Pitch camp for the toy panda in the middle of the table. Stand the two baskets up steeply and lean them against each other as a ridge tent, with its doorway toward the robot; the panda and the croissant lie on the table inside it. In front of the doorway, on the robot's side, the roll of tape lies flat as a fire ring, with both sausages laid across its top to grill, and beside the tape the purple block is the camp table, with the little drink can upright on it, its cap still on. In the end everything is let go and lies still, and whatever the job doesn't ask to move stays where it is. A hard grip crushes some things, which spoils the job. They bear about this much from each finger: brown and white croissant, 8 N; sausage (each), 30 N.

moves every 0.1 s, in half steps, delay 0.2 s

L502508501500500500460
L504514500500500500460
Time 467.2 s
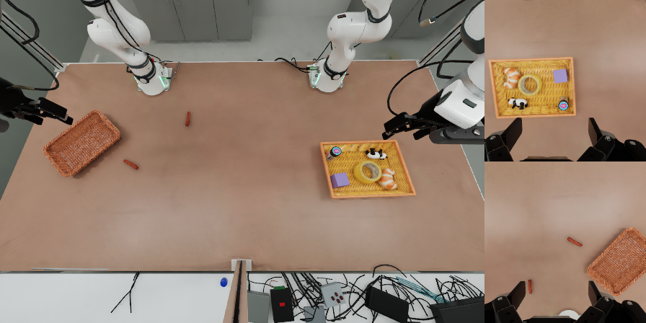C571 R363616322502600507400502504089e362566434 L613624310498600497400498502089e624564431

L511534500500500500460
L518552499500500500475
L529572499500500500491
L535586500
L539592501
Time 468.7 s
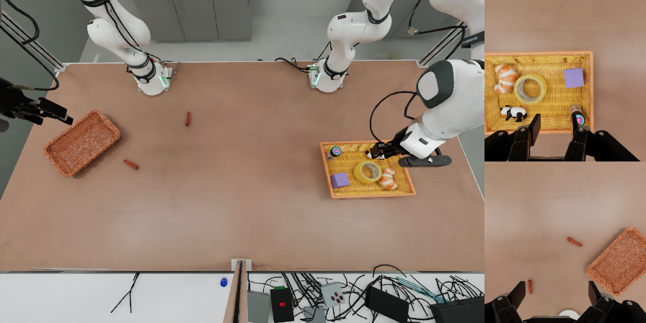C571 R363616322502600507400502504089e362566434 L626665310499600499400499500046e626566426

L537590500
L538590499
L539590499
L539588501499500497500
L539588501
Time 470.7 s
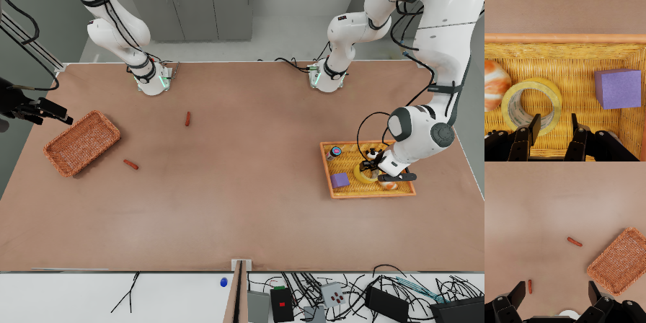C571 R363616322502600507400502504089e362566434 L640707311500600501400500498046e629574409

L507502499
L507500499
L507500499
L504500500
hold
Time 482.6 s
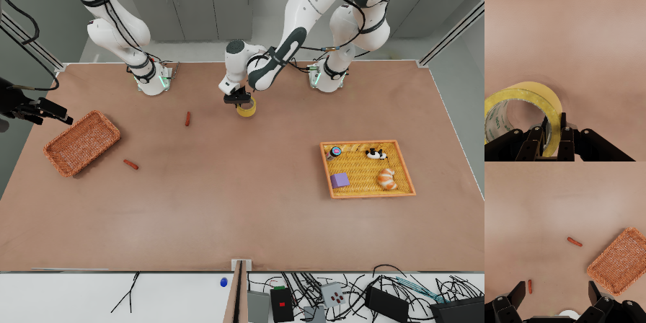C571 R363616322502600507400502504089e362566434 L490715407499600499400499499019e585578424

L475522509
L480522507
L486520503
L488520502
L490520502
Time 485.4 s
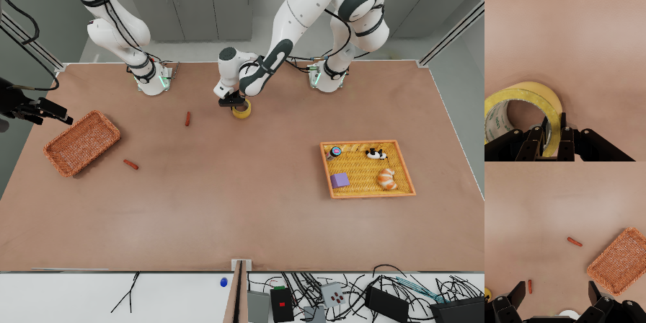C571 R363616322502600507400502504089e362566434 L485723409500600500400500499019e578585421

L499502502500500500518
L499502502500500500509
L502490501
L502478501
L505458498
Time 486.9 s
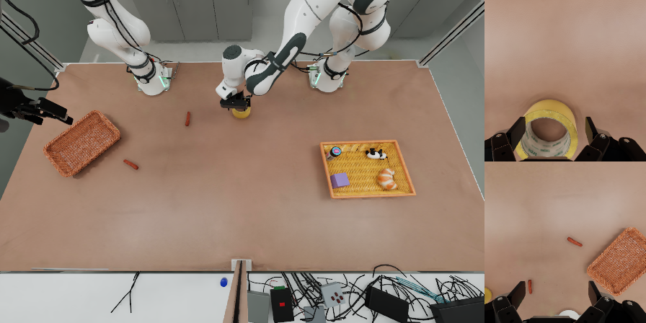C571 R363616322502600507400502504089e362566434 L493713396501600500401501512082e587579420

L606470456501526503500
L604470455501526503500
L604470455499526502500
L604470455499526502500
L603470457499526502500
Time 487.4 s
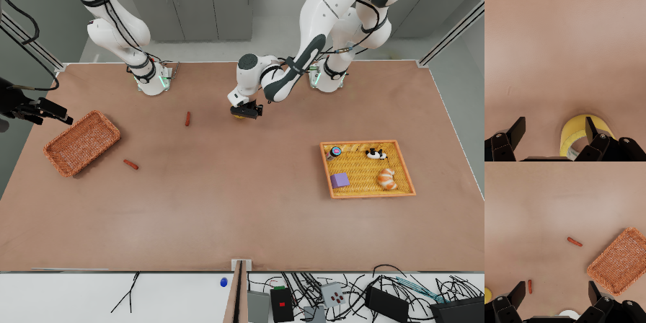C571 R363616322502600507400502504089e362566434 L508712384501600500404501527082e595575420

L602470459499524502500
L602472459499524502500
L600472458499524502500
L601472456499526502500
L601472456498526504500
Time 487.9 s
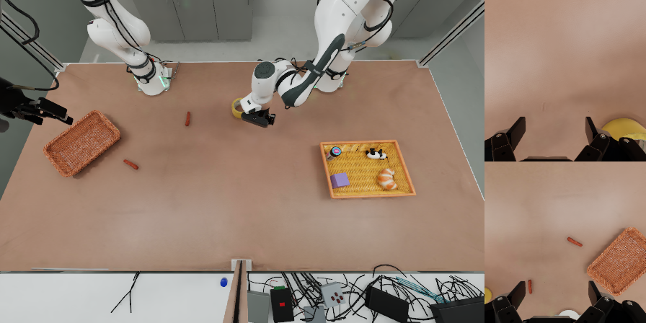C571 R363616322502600507400502504089e362566434 L522710373502600501409501542082e601572421

L599472455498526504500
L601474456498524504500
L601474456499524502500
L599474455499524502500
L599474457499524502500
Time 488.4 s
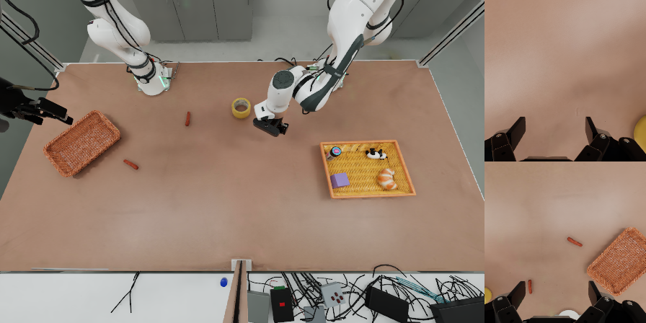C571 R363616322502600507400502504089e362566434 L536708361501600501417500556082e607570421

L598474459499524502500
L597474461499524502500
L597472461499526502500
L597472461499526502500
L595470460499524502500
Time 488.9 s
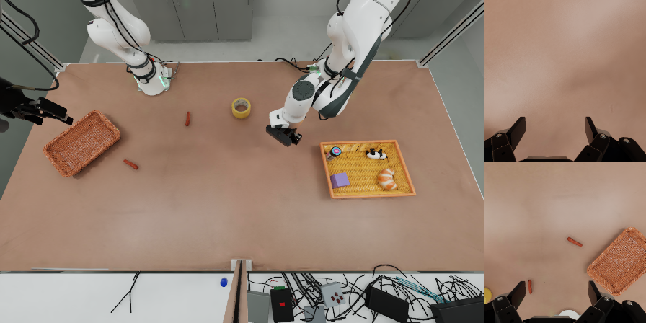C571 R363616322502600507400502504089e362566434 L550707349501600501427500568082e611569420

L593470461499524502500
L589470459499524502500
L587470459499524502500
L586470456501524503500
L584470455502526501500
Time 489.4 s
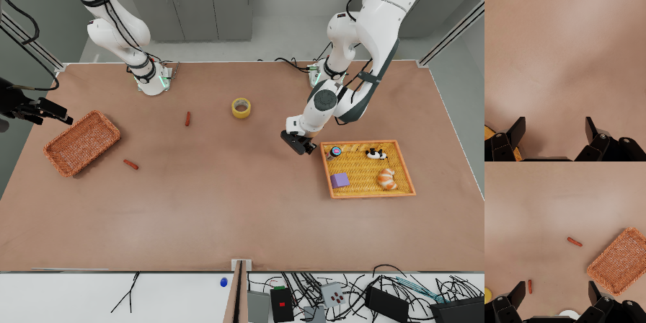C571 R363616322502600507400502504089e362566434 L564706339501600500437501578082e615569420

L582470455502526501500
L580474456504526502500
L579478453503526503500
L577482452503526503500
L574488449505524504500
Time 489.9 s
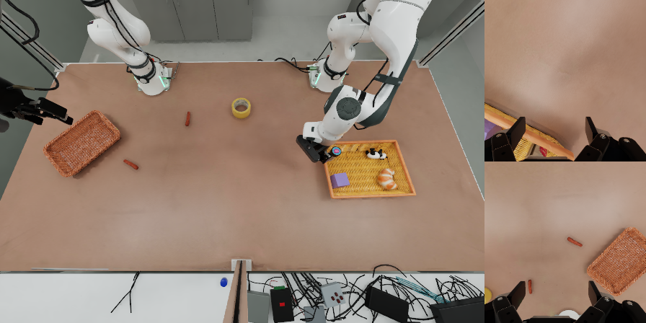C571 R363616322502600507400502504089e362566434 L581702327502600499451502587082e619569418

L572492448505524504500
L571496445505526504500
L571500445505526504500
L571504445505526504500
L572508444503526503500
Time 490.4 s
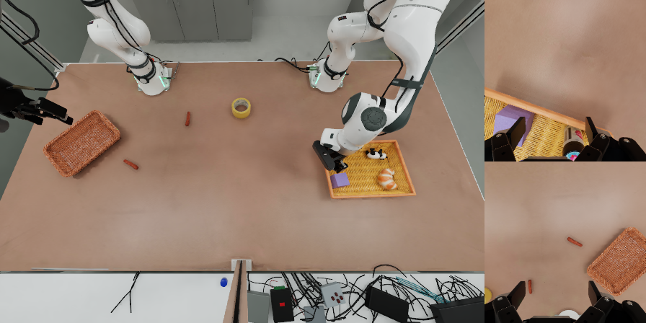C571 R363616322502600507400502504089e362566434 L595701316502600499465502593082e623571414

L568514448503526503500
L561516454503524503500
L552516464504522502500
L536510476502516501500
L530506480503514499500
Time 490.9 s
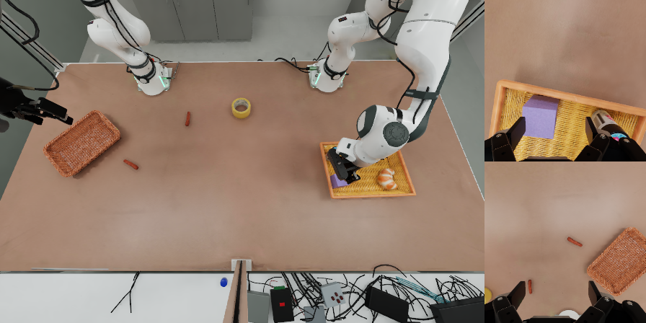C571 R363616322502600507400502504089e362566434 L606704306500600499477501597082e627575407

L528502486501512498500
L528500486501512498500
L529500488502512501500
L528500490502512501500
L526500494502510501500
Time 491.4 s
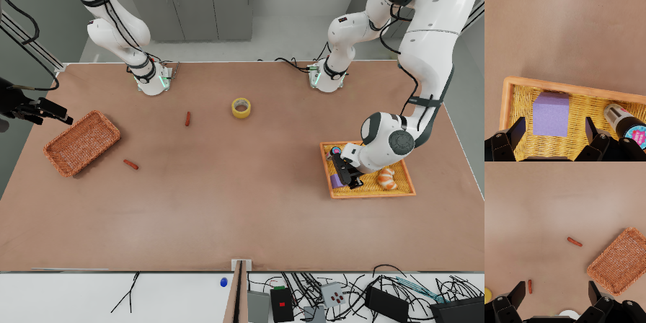C571 R363616322502600507400502504089e362566434 L610706302500600499482501598082e628578404

L525500493502510501500
L525500493502510501500
L522498494503510499500
L520496498501508498500
L515494500501506498500
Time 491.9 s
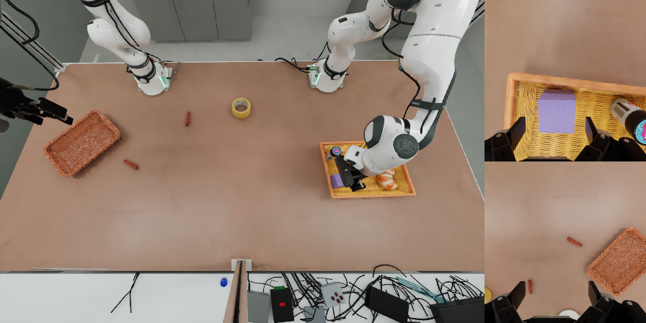C571 R363616322502600507400502504089e362566434 L612707300500600500485500599082e629579402

L514494504500506500500
L512492503500506500500
L512492503500506500500
L511492505
L508494506
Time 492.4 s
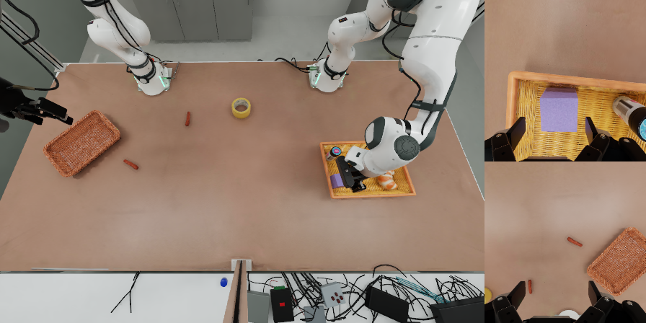C571 R363616322502600507400502504089e362566434 L613708300500600500487500599082e630580401

L504494506
L501494507
L499494506
L498494506
L498494506
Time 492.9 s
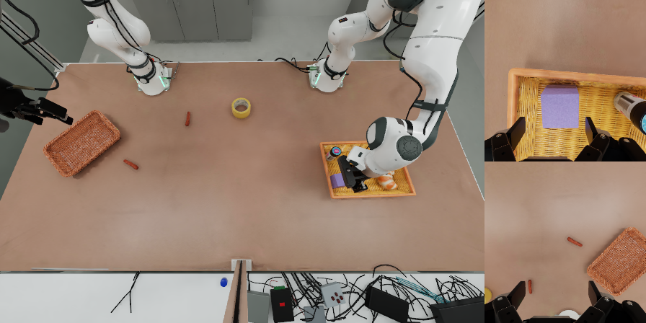C571 R363616322502600507400502504089e362566434 L615707299500600500488500599082e630579402

L498494506
L498494506
L498496506
L498500506
L498502506
L498502506
L496502505
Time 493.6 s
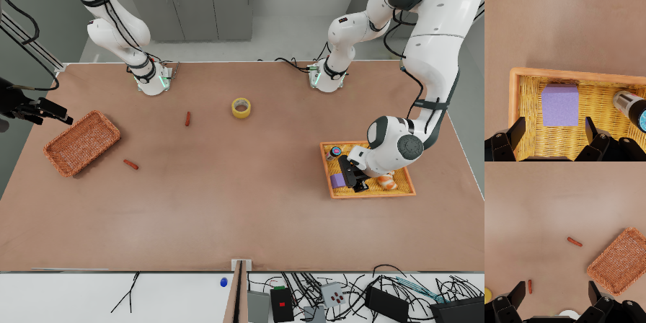C571 R363616322502600507400502504089e362566434 L615706300501600500488500599082e630579402

L497500503
hold
hold
hold
hold
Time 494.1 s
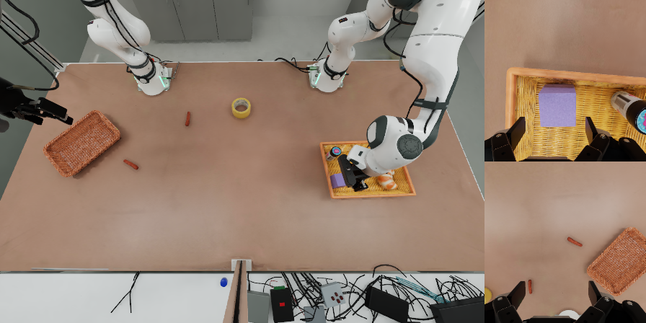C571 R363616322502600507400502504089e362566434 L614707301500600500488500599082e630579402

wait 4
L499508497
L496516498
L496534498
L494550498502498501500
L495564496
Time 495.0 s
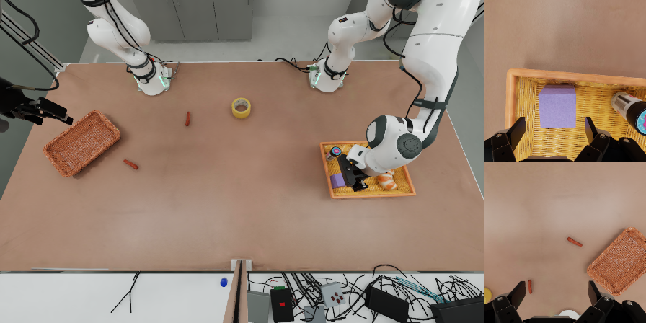C571 R363616322502600507400502504089e362566434 L614707301500600500488500599082e630579402

L498574490
L499570487
L502562486
L503546484
L503534484
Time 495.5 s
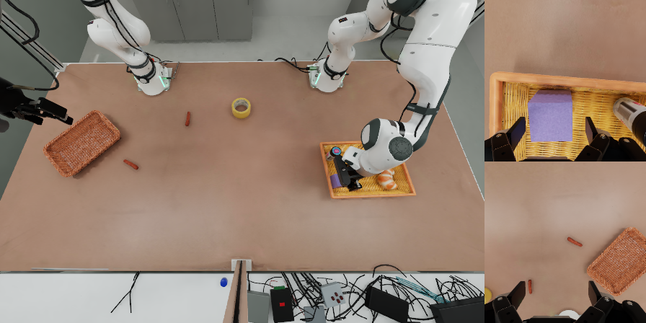C571 R363616322502600507400502504089e362566434 L613716302498600500488499599082e630581400

L505524483
L505518483
L505518483
L505518483
L505518483
L505516483
L503514484500498496460
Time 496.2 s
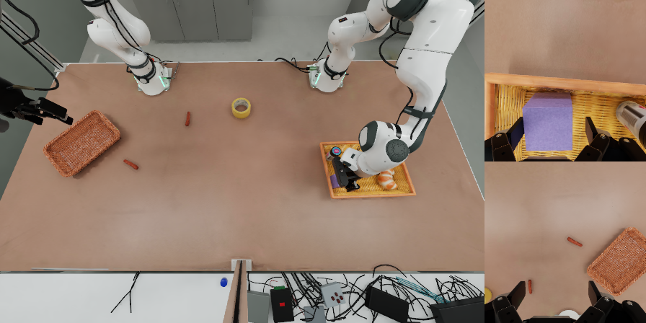C571 R363616322502600507400502504089e362566434 L613718302498600501488499599082e630583398

L501510487499498497460
L501504492501500498460
L502498496500500500460
L501498503500500500460
L502498505500500500460
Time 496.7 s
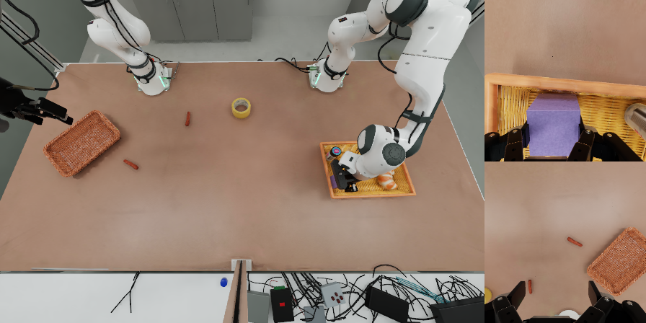C571 R363616322502600507400502504089e362566434 L613720300500600500487500599059e630585396

L500490504500500500460
L500484504
L500464504
L502446505
L501422509
L499402513
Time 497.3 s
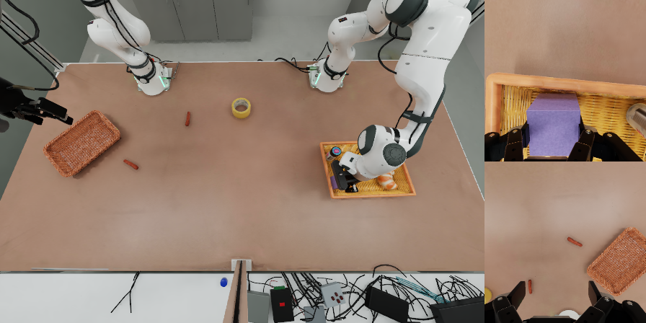C571 R363616322502600507400502504089e362566434 L613719299500600499487501599059e630584396

L497398518
L498400521
L497420523
L494440524504500506490
L492462523504500506490
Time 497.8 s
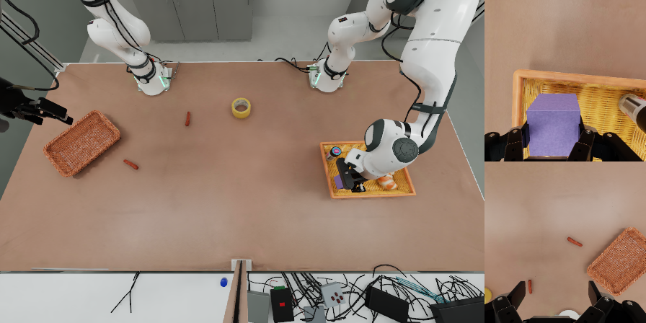C571 R363616322502600507400502504089e362566434 L614707297503600499487502599059e629580400

L491476522504500506490
L491482520503500508490
L491482520503500508490
L491482520503500508490
L490482519503500508490
L493482517502502505490
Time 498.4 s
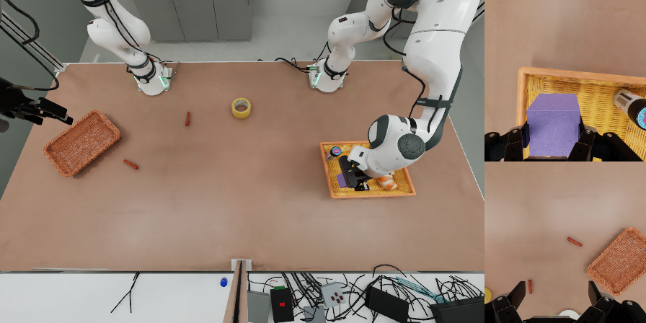C571 R363616322502600507400502504089e362566434 L614703298503600499486501599059e629578403

L498486514
L501492513
L500498511
L501502509
L498504504
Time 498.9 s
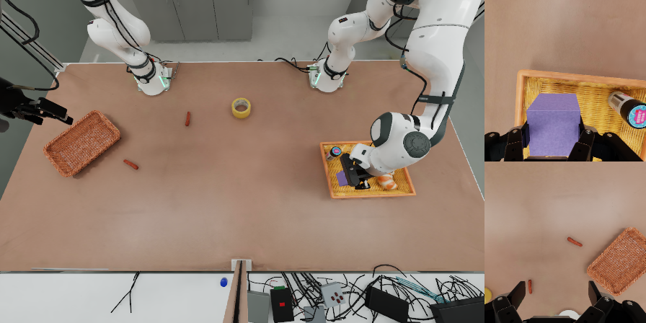C571 R363616322502600507400502504089e362566434 L613700300500600500487500599059e629577404

hold
L500502496
L501500494
L501500494
L501500494
L501500494
L500502496
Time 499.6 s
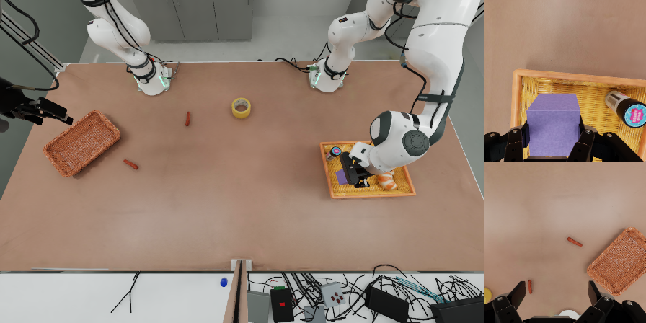C571 R363616322502600507400502504089e362566434 L613700301500600501487499599059e629577405

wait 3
L497498503
L492496509
L481488524
L468480541
L455470559500502500490
L450460572
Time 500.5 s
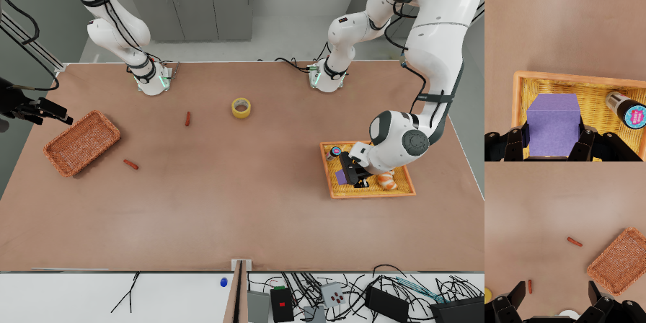C571 R363616322502600507400502504089e362566434 L611700302500600501488499599059e628576407

L446460581
L446462586
L445472588499498497490
L445482588
L445490588
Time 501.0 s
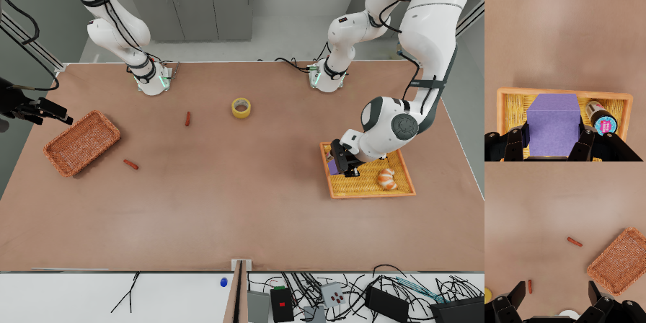C571 R363616322502600507400502504089e362566434 L601694314499600501491499600059e625570415

L444494585499498497490
L444498585
L443500582
L443502582
L443506582496496498490
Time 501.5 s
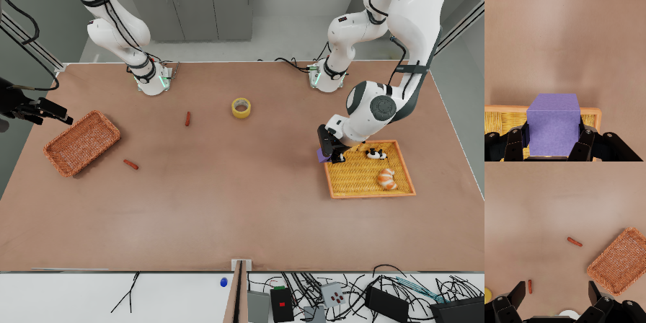C571 R363616322502600507400502504089e362566434 L590695328499600502492498600059e621566425

L446506581
L446508581496498498490
L447508580
L445506579
L445506579
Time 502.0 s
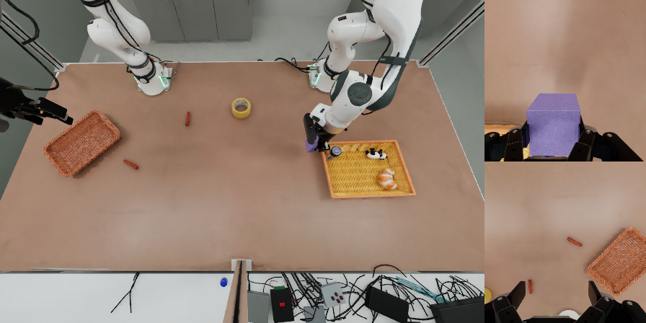C571 R363616322502600507400502504089e362566434 L580698343499600502494498600059e618564432

L443506578496498498490
L444506576
L444506576
L444506576496498498490
L444504576
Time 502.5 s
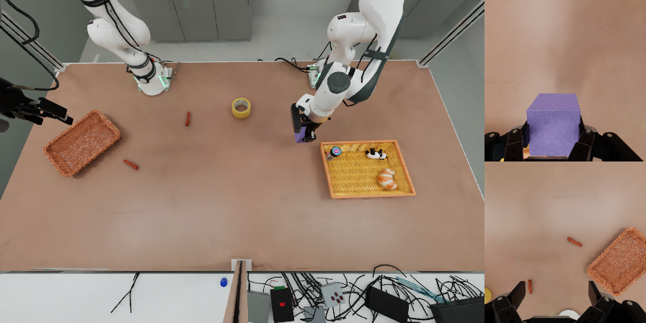C571 R363616322502600507400502504089e362566434 L569702357499600502495498600059e615563437

L444504576
L445504574494498498490
L445504574
L442506575
L442506575496498498490
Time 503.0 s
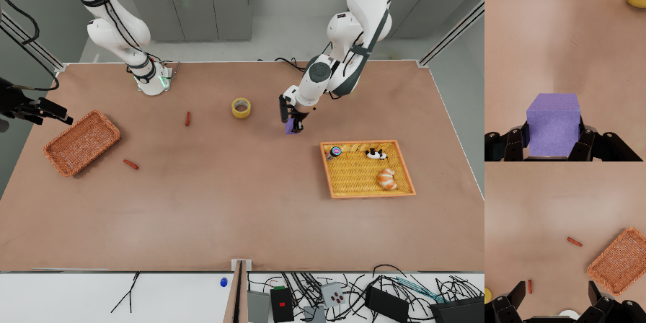C571 R363616322502600507400502504089e362566434 L558706371500600502496498600059e613563441

L443506573
L441506573496500500490
L441506573
L438508574
L438510576
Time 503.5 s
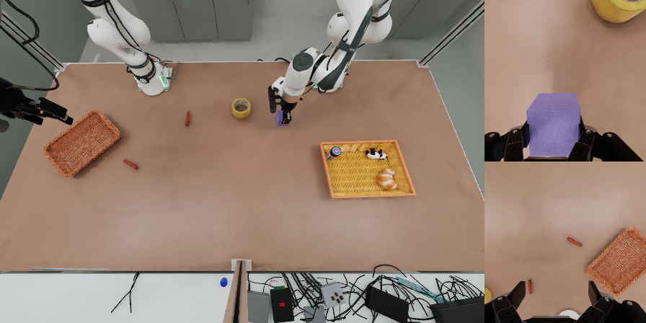C571 R363616322502600507400502504089e362566434 L548709385500600501498499600059e611563444

L436514575498500499490
L434516574
L432522573
L433524567
L443522552
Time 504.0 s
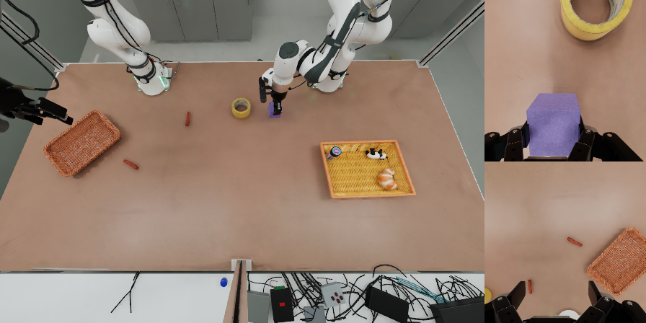C571 R363616322502600507400502504089e362566434 L539710398501600500498500600059e609563445

L448526541
L452528532503502503490
L451530529
L455524524
L460524518
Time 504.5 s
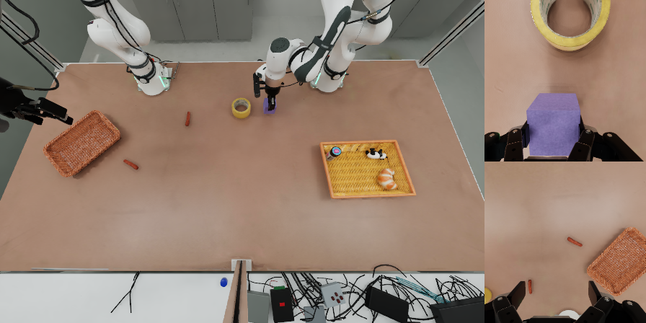C571 R363616322502600507400502504089e362566434 L534715406501600499499501600059e607564441

L466524509
L467524506
L469524506
L469522506
L469522506
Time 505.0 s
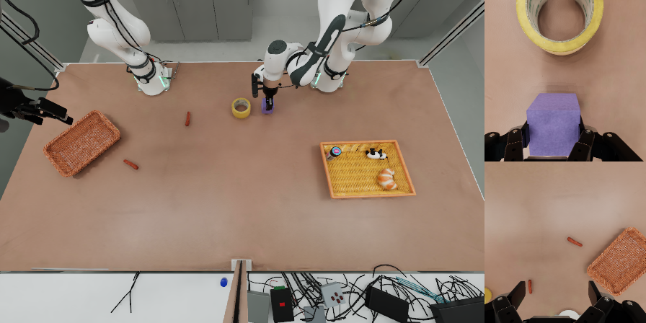C571 R363616322502600507400502504089e362566434 L532718408501600500499500600059e605566436

L471522503
L471518503
L473512502
L473508502
L474506500
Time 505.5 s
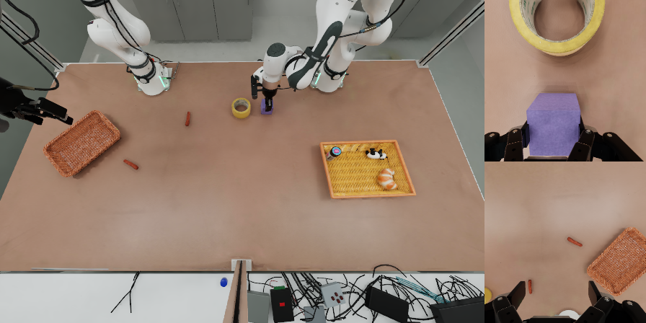C571 R363616322502600507400502504089e362566434 L532721409500600500499500600059e604567432

L474506500
L474506500
L478506501
L483506504
L493504501
